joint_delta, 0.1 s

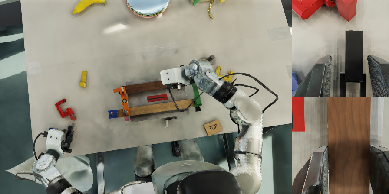R joints -89 -34 74 27 32 35 63, 338 -15 83, -1 42 -91, 100 5 1, 30. L joints 16 68 12 40 -42 -2 -59, 190 411 29, 65 -23 -73, -34 -94 0, 29. Camera 176 101 833, 16 -2 -99, -10 -99 0

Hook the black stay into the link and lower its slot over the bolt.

R500500500500500500500470 L501501498494500506503471
